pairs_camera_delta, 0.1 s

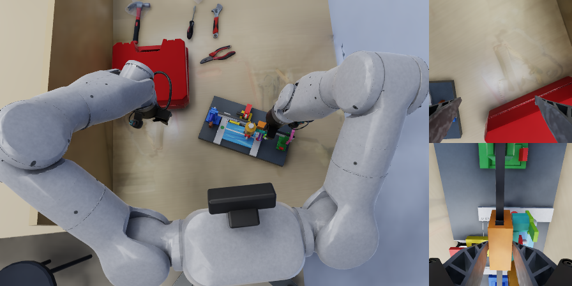R 186 -62 1001, -20 22 95, -33 90 -28, 22. L -200 -88 920, 1 24 97, -93 -35 10, 81. Camera 1057, 0 -30 -95

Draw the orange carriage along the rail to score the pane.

R: position x=+15 y=+5 z=-1 rotation rx=-0.1 ry=+0.3 rz=+0.3 grip=-22 | L: position x=+0 y=+0 z=+0 rotation rx=-0.1 ry=+0.1 rz=+0.0 grip=+1
